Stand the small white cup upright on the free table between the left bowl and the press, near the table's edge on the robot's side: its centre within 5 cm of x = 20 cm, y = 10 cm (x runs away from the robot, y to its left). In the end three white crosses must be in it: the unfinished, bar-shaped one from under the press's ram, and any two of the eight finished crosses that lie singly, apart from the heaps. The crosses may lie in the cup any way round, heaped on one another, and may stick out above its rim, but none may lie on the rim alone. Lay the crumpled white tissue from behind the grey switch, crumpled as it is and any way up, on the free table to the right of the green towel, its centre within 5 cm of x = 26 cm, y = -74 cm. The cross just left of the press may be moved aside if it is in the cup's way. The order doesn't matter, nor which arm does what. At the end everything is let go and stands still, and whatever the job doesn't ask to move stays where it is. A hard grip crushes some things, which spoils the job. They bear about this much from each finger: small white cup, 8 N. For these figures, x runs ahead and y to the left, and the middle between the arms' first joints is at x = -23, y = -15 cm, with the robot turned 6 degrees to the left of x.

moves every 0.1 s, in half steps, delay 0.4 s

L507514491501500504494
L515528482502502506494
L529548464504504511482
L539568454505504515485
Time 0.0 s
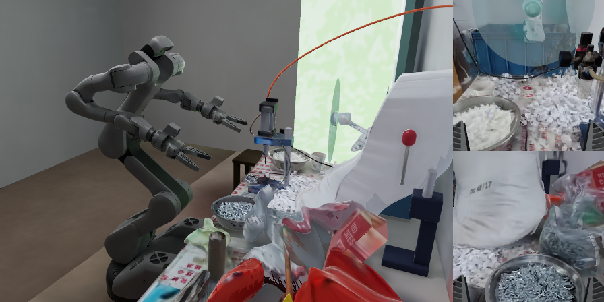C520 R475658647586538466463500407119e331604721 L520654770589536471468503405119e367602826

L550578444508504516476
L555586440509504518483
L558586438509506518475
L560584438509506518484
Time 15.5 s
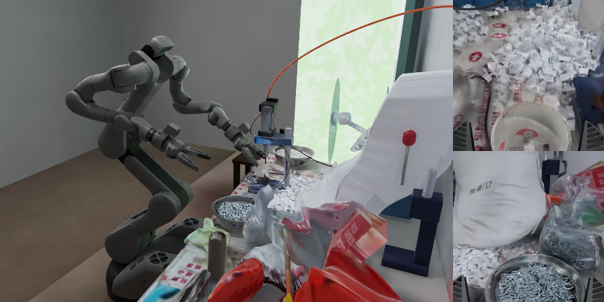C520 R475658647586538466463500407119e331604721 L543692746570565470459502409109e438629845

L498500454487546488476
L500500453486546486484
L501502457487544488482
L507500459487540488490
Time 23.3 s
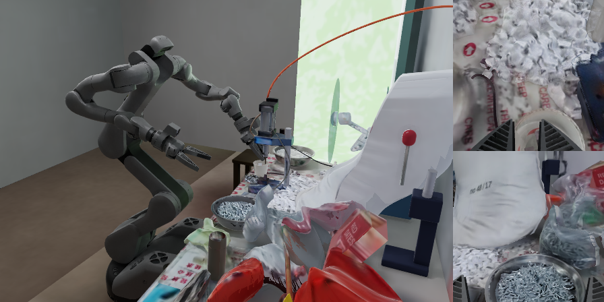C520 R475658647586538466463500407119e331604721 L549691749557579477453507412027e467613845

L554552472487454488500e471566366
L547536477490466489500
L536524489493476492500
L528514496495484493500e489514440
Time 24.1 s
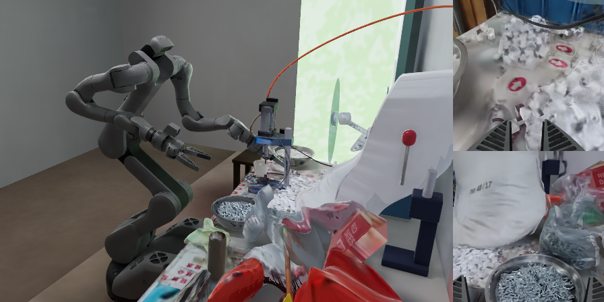C520 R475658647586538466463500407119e331604721 L579700746579561510511503401031e455648804

hold
hold
hold
hold
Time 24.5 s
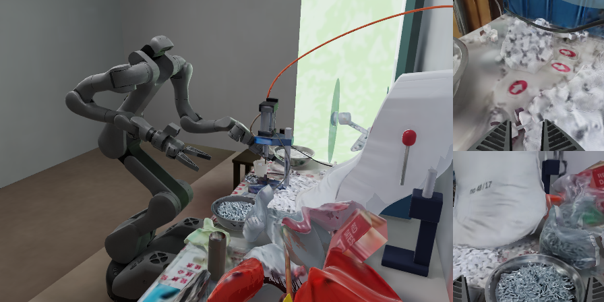C520 R475658647586538466463500407119e331604721 L580700745579561511513501401031e454650799

hold
L514512503
L528522507
L537524508e506502475
L539522507e504502469
L525526493
L525518499
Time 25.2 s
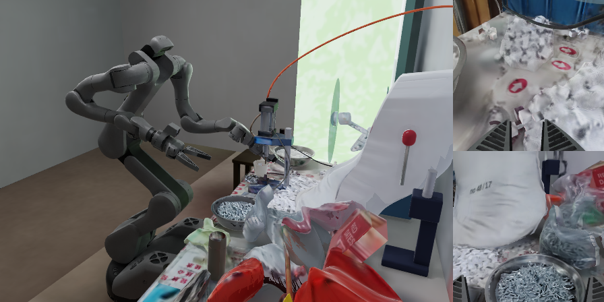C520 R475658647586538466463500407119e331604721 L581703745578561511512502401031e454650799

L518506502499498498476
L509498501501500497476e491504482
L504496499502500499492e489504483
L495504491499500503493
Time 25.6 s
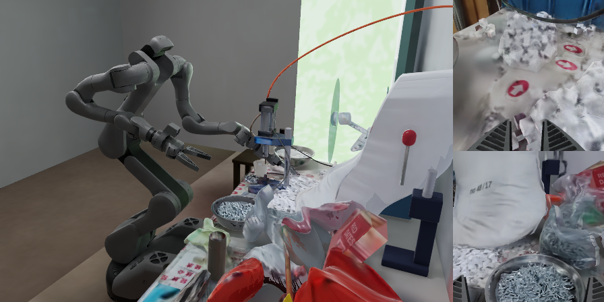C520 R475658647586538466463500407119e331604721 L587708747578561511512502401031e456650795

L499500496498500501493
L500500500500500500493
hold
hold
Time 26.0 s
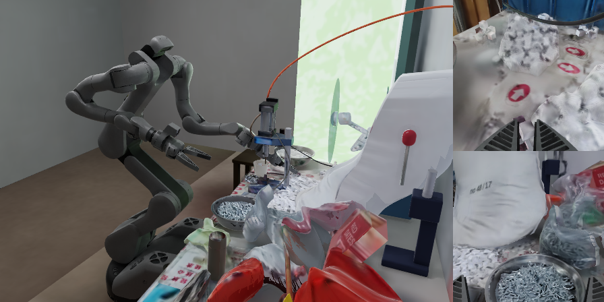C520 R475658647586538466463500407119e331604721 L589708747579560512513503401015e456650793

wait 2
L501480502501504502490
L501460502499510504490
L489434498500518506490
L475416490501526508490e493502515
L441418477502532510490e482504509
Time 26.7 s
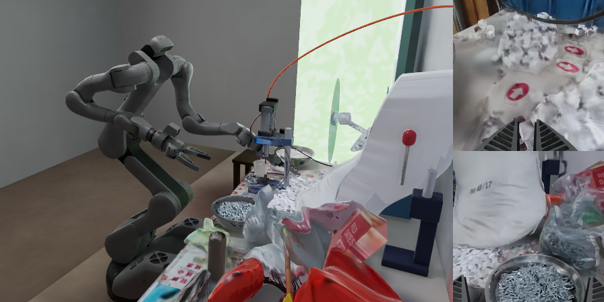C520 R475658647586538466463500407119e331604721 L589708747579561511512503401015e456650793

L412426462502534512490
L390448472503534514490
L380464492503534514490
L380484514504532511490
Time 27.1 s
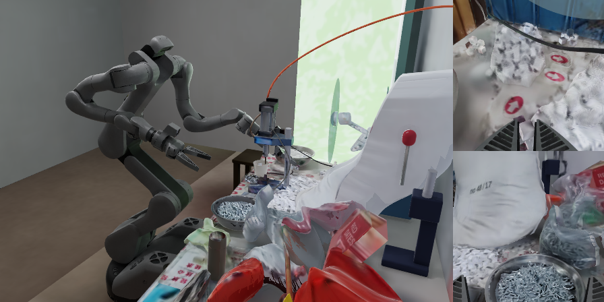C520 R475658647586538466463500407119e331604721 L585694746576565501498503400015e456649797

L373492537507534512490e475460654
L380498544509532512490e466454640
L402504540510524509490e466456606
L435506526507514508490
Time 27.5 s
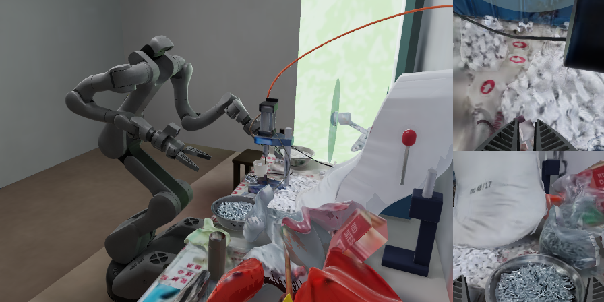C520 R475658647586538466463500407119e331604721 L565684739569571484476501403015e451649804

L454506514505510507490
L477504506504504505490
L491502503e502488516
Le505490513
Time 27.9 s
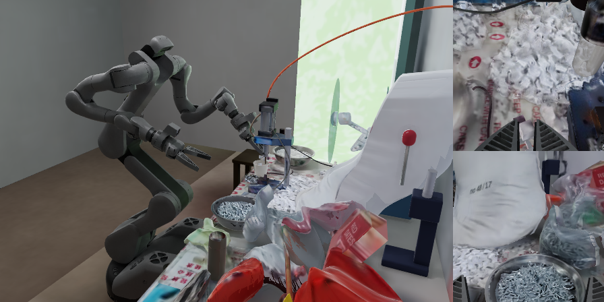C520 R475658647586538466463500407119e331604721 L545683745561575473458501409015e447642827

hold
hold
L497500497
hold
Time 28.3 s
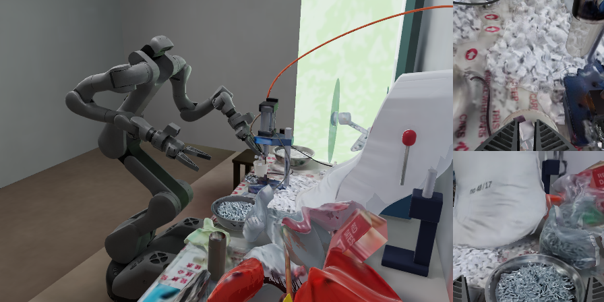C520 R475658647586538466463500407119e331604721 L541683747559576472455501411015e446639831

hold
hold
hold
hold
L507514495500500500490
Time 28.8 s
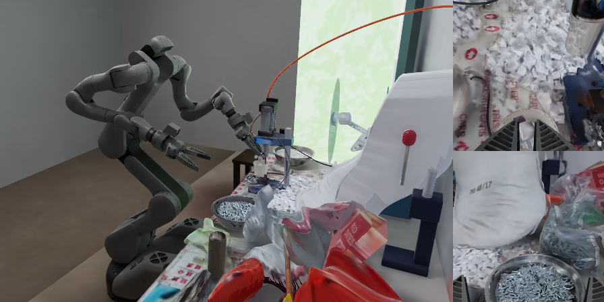C520 R475658647586538466463500407119e331604721 L541683747558576471455501411015e446639832

L514530491
L511536496e515472531
L504534501e517464541
L507520512504500499514
L503510509502500499509
L504504505502500499506
L504502505e510488511
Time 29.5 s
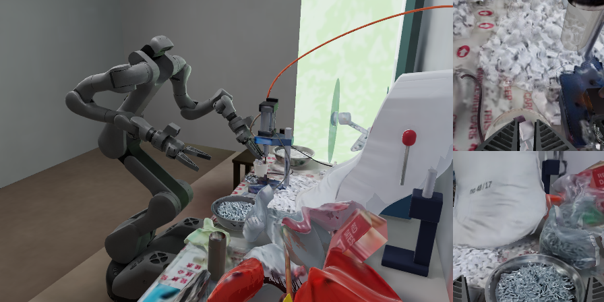C520 R475658647586538466463500407119e331604721 L542688744558576470455500411015e447637834

L504502505e510488511
L506500504
hold
hold
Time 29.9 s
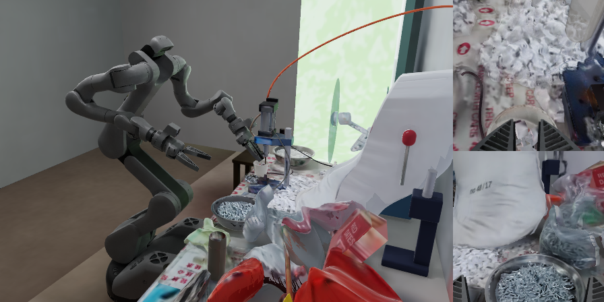C520 R475658647586538466463500407119e331604721 L542690745558576471454501411023e448634837

L494486506499500498500
L484470510499500496500
L464452513495500493500
L451440518495500491500e455456552
L444446516494500494500e454450555
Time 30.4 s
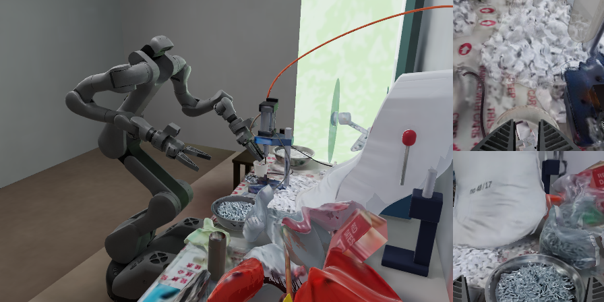C520 R475658647586538466463500407119e331604721 L542690745559576471455502411023e449632839

L449456518496502495500
L457472509497502497500
L465480502
L484490502
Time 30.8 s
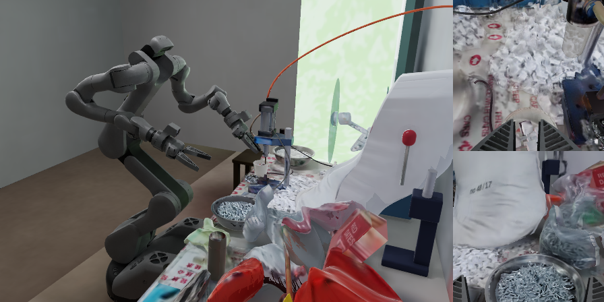C520 R475658647586538466463500407119e331604721 L537679749564571470456502410023e442628845

L492498496e499488509
L495500498e501490508
L497500497
L497500497
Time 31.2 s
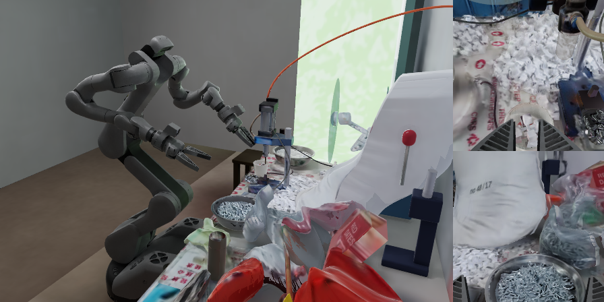C520 R475658647586538466463500407119e331604721 L531672752565569469456501410023e435623850

L496500495
hold
hold
hold
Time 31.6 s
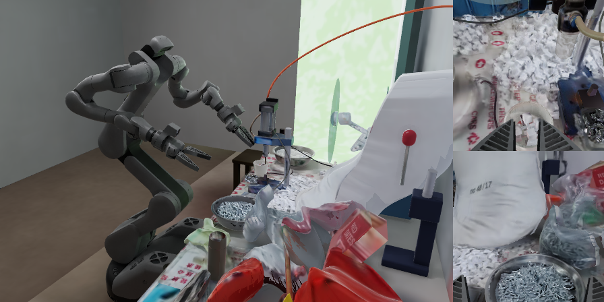C520 R475658647586538466463500407119e331604721 L531672752565569469455501410023e435622851

hold
R516510503501500504500
R533520503503500508500
R563530505504500511483
R586540507503500514483
R605544507504500516478
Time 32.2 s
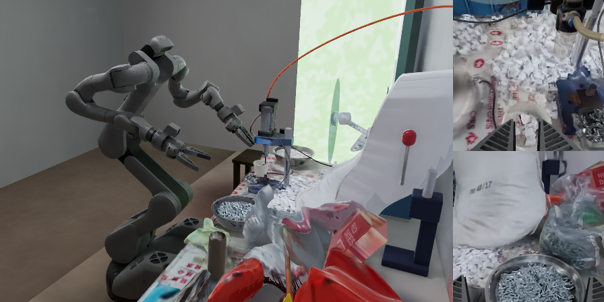C520 R476660647586539466463500407119e333608720 L530672752565569468455501411023e435622851

R613548506504500518486
R617548511505502519479
R615550518504506518486
R609550531506524511482
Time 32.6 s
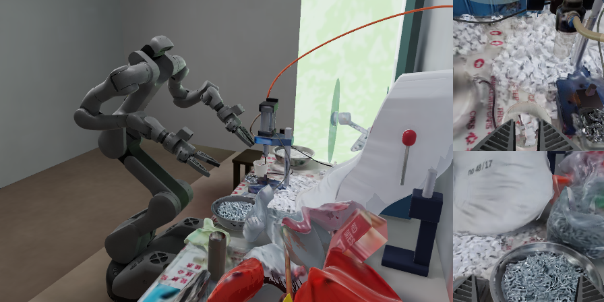C520 R490670650580550468463500407092e348627715 L530672752565569468455501411023e435622851

R600554542505540509489
R593556556506544506484
R585556559508542504489
R566556542508536504485e584488514
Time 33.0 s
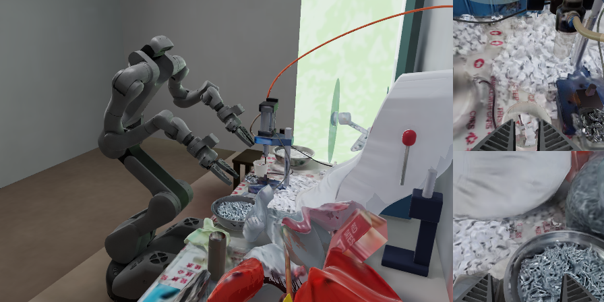C520 R508681653572561466459498409066e374643712 L530672752565569468455501411023e435622851

R554552527507530502490e574506482
R539536503501522502500
R526526495501514502500
R515512499502506499500
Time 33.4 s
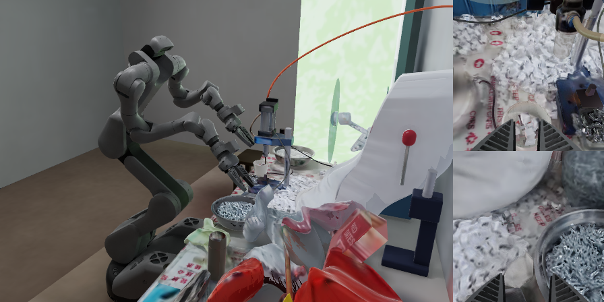C520 R525696664553567449432499427040e397637728 L530672752565569468455501411023e435622851

R506502500
hold
hold
hold
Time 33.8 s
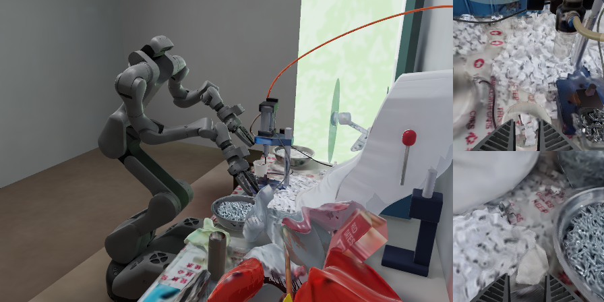C520 R530702664547568444424498435035e406638726 L530672752565569468455501411023e435622851

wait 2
R505512490503506503500
R509522484508512504500
R517526477510516503512
R520530474510520505512
R521524475508512504506
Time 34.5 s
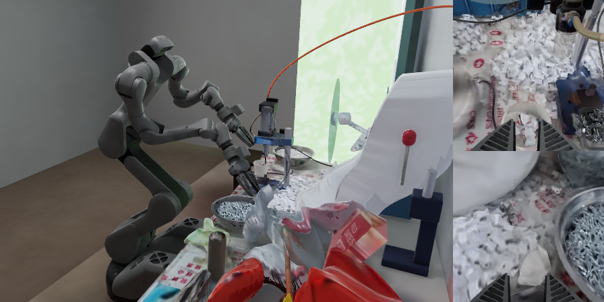C520 R530704664545569444423498436035e409638725 L530672752565569468455501411023e435622851

R521516482
R516512486
R514512486
R507508491
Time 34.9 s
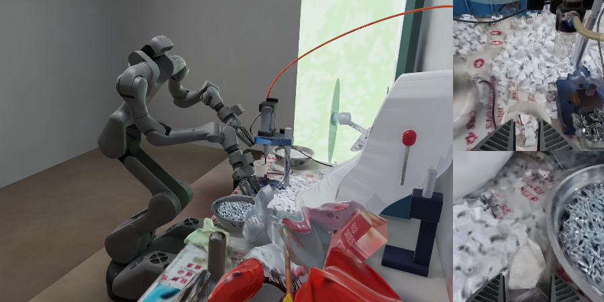C520 R532710660537574444417500444045e416638721 L530672752565569468455501411023e435622851

R502506495
R501504497
hold
hold
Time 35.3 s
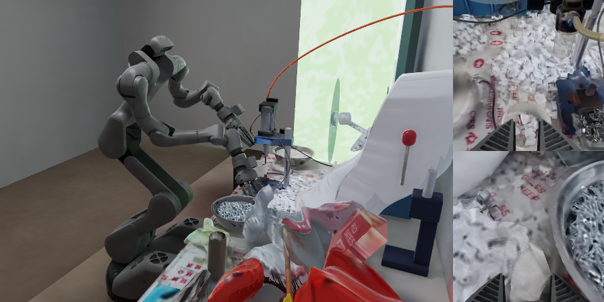C520 R535713657536575445416500445046e420638719 L530672752565569468455501411023e435622851

hold
hold
R501502497
hold
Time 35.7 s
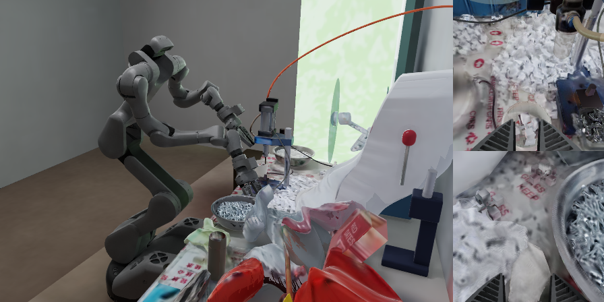C520 R535714657537575445416500445046e420638719 L530672752565569468455501411023e435622851

R500504500
hold
R500504500
R500504500
R500500500
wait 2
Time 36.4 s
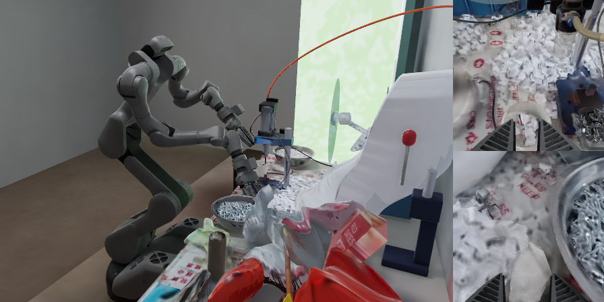C520 R535714657537575445416500445046e420639718 L530672752565569468455501411023e435622851

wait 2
R500502500
R500502500500500500495
R500502500500500500495
R500502500500500500492
R500502500500500500492
R500502500500500500492
R501502502500500500492
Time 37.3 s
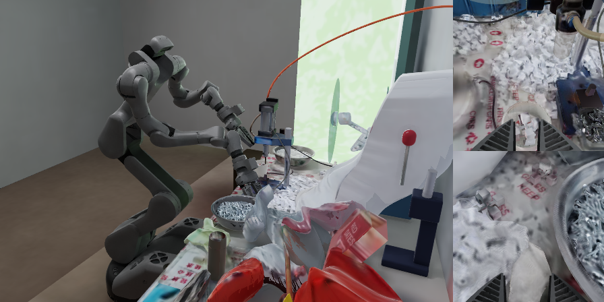C520 R535714657537575444416500445042e420639718 L530672752565569468455501411023e435622851

R501502502500500500492
R501500502502500499492
R499500503502500499492
R498500501500500500495
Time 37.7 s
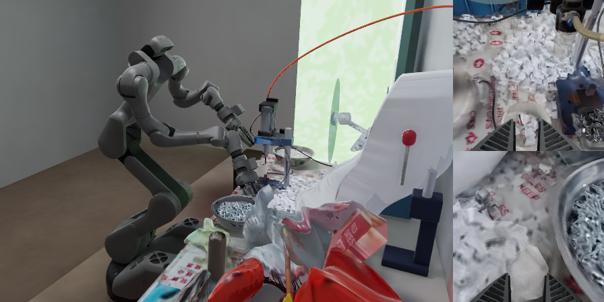C520 R535715657537574444416500445033e420639718 L530672752565569468455501411023e435622851

R499500503500500500506
hold
hold
hold
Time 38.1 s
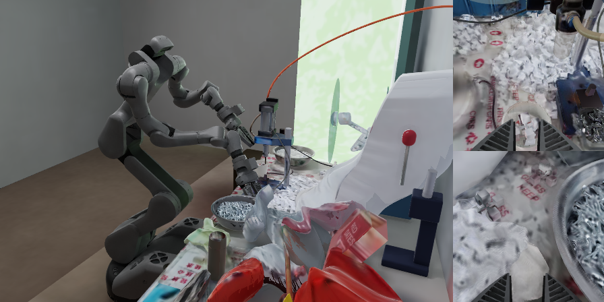C520 R535714656537574444416500445032e420639718 L530672752565569468455501411023e435622851

hold
R499478504
R496458508
R495422515494492496500
R488398519487486492500
R470394494482486492500
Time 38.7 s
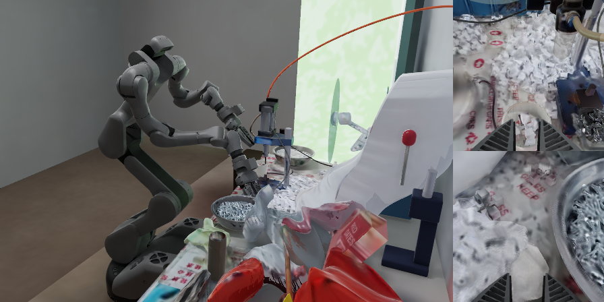C520 R535714657537574444416500445032e420638719 L530672752565569468455501411023e435622851

R455402470483486493500
R435446428490492497500
R422488396498500501500e462514490
R415506384501504504500e474510488
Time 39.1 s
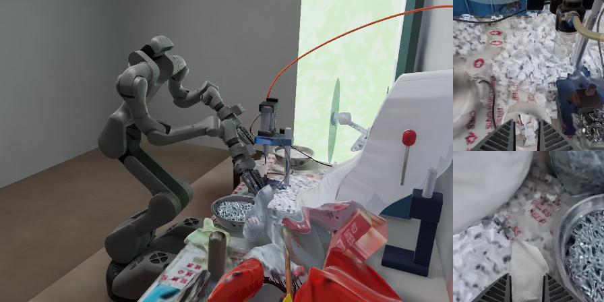C520 R534694660545568443421501439032e412639721 L530672752565569468455501411023e435622851

R416504390503504503500
R420502391503504503500
R423502392
R425502393503502501500
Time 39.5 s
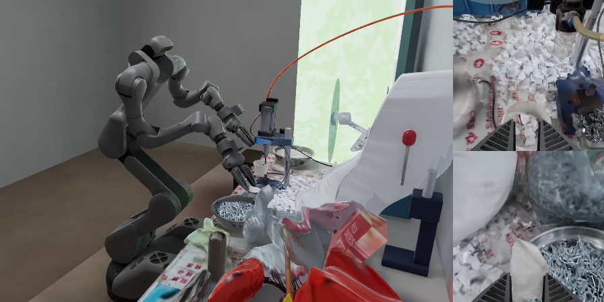C520 R520687642547566441422500437032e404643718 L530672752565569468455501411023e435622851

R423502392503502503500
R425498393501502504500
R429494392501502502500
R429496392503502501500
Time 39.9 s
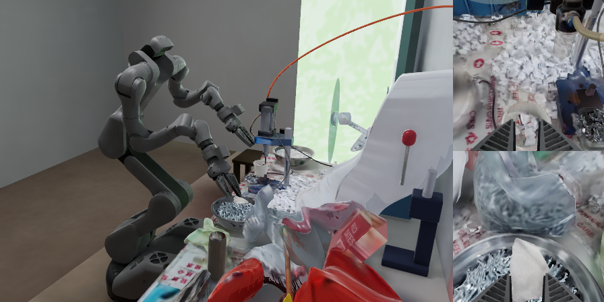C520 R505688622545568442421500439032e402646712 L530672752565569468455501411023e435622851

R427496388501504502500
R418498379499504504500
R419500383501504504500e450500391
R417504383502504506500
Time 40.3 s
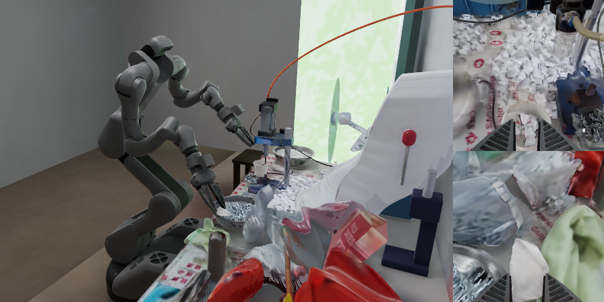C520 R490689600543570443420501440032e400650699 L530672752565569468455501411023e435622851

R419502383
R429528398501502504500e424474419
R434556405501504504500e414468433
R447576430501504504500
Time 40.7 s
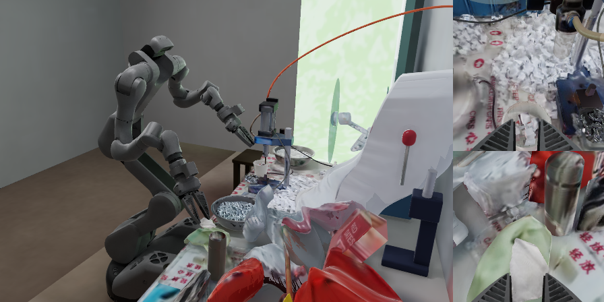C520 R474689578541572444418501443032e391652677 L530672752565569468455501411023e435622851

R464582453501504504500
R481570477
R487554481
R491542488e487496498
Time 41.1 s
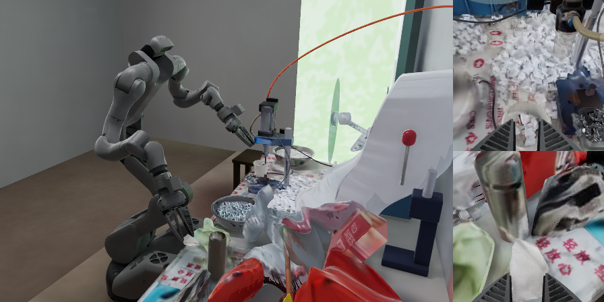C520 R462697559539574445417502444031e379648663 L530672752565569468455501411023e435622851

R493534492
R495518493
R495506493
R498500494
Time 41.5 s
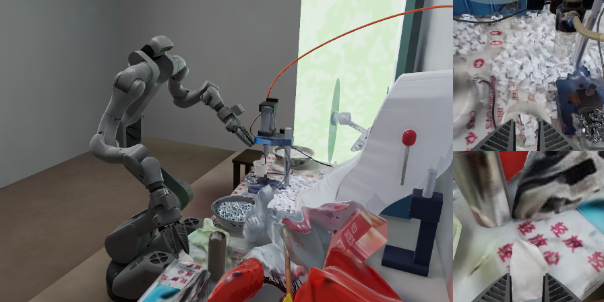C520 R459710555537575445417501445031e374646662 L530672752565569468455501411023e435622851

R498500494
R498498494
R498498494
hold
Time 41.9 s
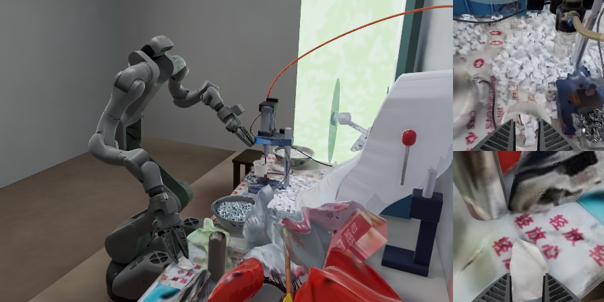C520 R458714555537575445416501445031e373646662 L530672752565569468455501411023e435622851

R499498498500500500516
R500498500500500500516
R494486506500500500510
R488474515
R483460523
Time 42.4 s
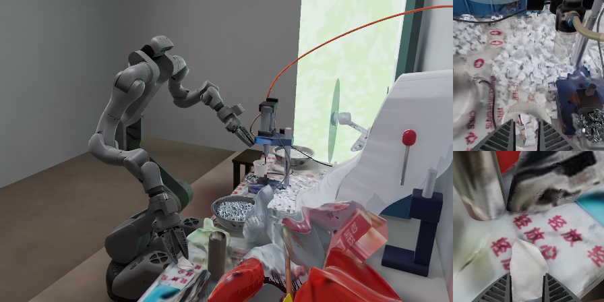C520 R458714554537575445416501445037e373646662 L530672752565569468455501411023e435622851

R483452530
R484448527
R488450526
R490462519
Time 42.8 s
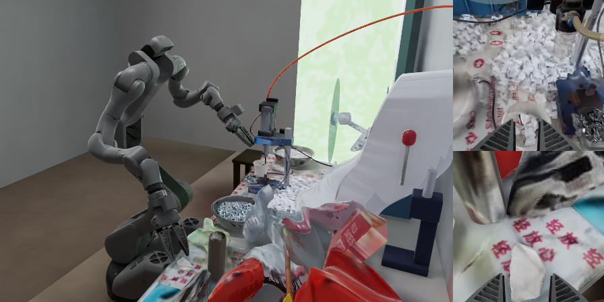C520 R457710555537574444416500445046e372646663 L530672752565569468455501411023e435622851

R495472515e476488487
R499484509e476488487
R496494499
hold
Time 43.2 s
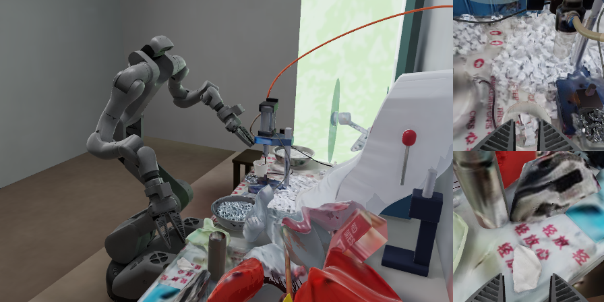C520 R453700559537574444416500445046e371646664 L530672752565569468455501411023e435622851

R503498503
R503498503
R503498503
R503498503
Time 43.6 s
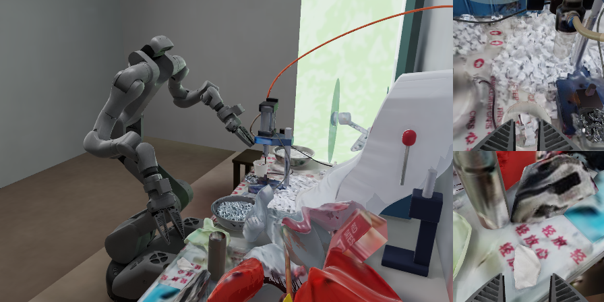C520 R453697560537575444416500445046e368644663 L530672752565569468455501411023e435622851

hold
hold
hold
hold
hold
